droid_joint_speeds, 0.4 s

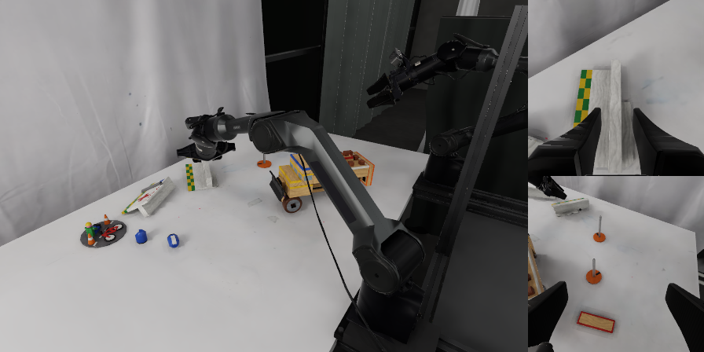R joints -17 40 -33 39 46 -58, 228 -267 256, 80 22 -55, 33 -94 11, 100. L joints -11 144 -118 -45 34 58, 603 75 88, 55 -51 -66, -66 -75 2, 33. Camera -47 715 497, 50 -73 -47, -83 -56 0

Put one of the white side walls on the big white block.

[0.00, 0.00, 0.00, 0.00, 0.00, 0.00, 0.00, -0.01, 0.10, -0.07, -0.03, -0.03, 0.03, 0.66]
